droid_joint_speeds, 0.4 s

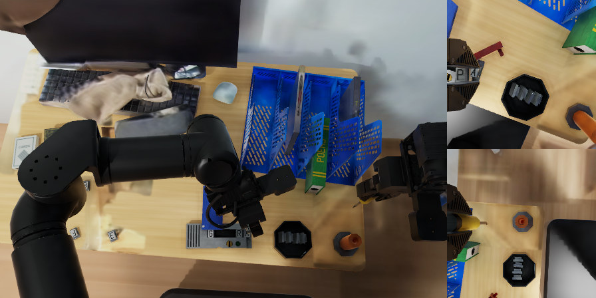R joints -116 -64 117 -108 0 -50 81, 363 -244 239, 0 0 -100, -7 100 0, 22. L joints 88 152 80 -105 119 68 25, 307 -3 109, -8 -18 -98, -92 -36 14, 19. Camera 148 61 1071, 34 2 -94, 6 -100 0

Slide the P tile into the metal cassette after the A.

[0.00, 0.00, 0.00, 0.00, 0.00, 0.00, 0.00, 1.00, -0.26, 0.46, -0.18, -0.02, -0.26, 0.25, -0.21, 1.00]
